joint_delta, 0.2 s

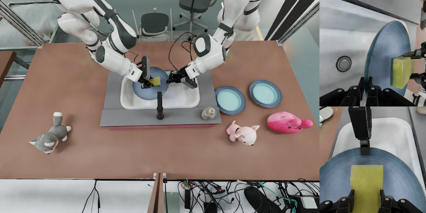R joints 18 9 26 -121 43 141 -81, 410 -37 246, -10 56 -82, 100 7 -7, 44. L joints -26 3 -17 -134 -76 149 21, 392 69 223, 1 -72 -69, 3 -69 72, 11. Camera 826 24 937, -34 -2 -94, 0 100 -2

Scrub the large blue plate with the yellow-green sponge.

R500507500505501501498461 L500504500505500503499489
